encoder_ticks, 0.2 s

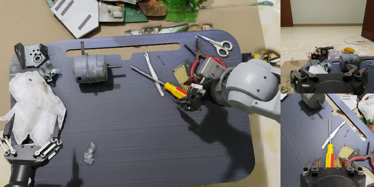R joints 34 38 -93 105 81 -35 -1, 464 -130 30, 25 36 -90, 82 -57 0, 49. L joints 100 -80 -35 -128 -10 15 6, 412 213 114, 94 -14 -30, -14 -99 3, 97. Camera 161 -4 1137, 27 -2 -96, -8 -100 0
2432,2478,987,3247,2974,1649,2040,49,3185,1140,1646,590,1929,2222,2112,97

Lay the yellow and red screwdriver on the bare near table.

2447,2509,944,3228,2989,1676,2047,44,3185,1140,1646,590,1929,2222,2112,97
